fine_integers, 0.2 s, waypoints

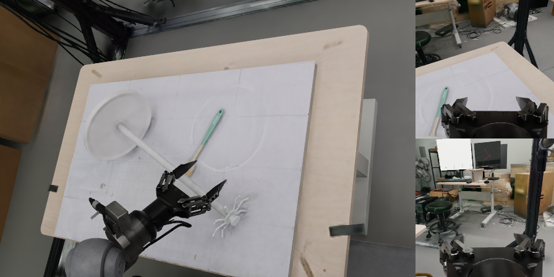R 419 -317 139, 93 27 -26, 28 -96 -1, 88. L 294 325 124, 73 -30 -61, -42 -91 -6, 88. Camera 153 -212 869, 23 58 -78, 16 -81 -56
41872,-31678,13858,-23422,-3178,-17837,8780,29401,32541,12367,26289,-6201,13159,8780

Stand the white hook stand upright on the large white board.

41872,-31678,13858,-23422,-3178,-17837,8780,29384,34910,13056,25701,-9854,12325,8780
